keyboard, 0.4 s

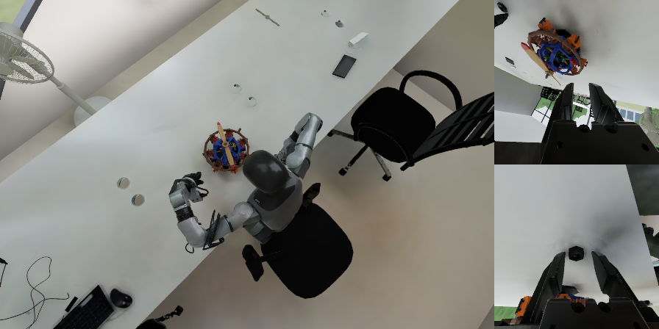R 126 1223 380, -27 96 -2, 0 -2 -100, 39. L -224 1035 286, 15 76 64, -93 32 -16, 22. Camera 1235, -1 95 30, 100 1 0

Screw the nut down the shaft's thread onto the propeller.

R> r4 s3 x4
